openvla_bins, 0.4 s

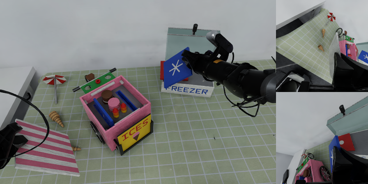R 166 -114 607, -38 -40 83, 77 35 53, 8. L -279 117 421, 7 -5 100, 65 -75 -8, 5. Camera 606, -5 -66 -75

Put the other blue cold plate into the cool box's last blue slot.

86 129 106 127 136 98 0 128 128 128 128 128 128 0
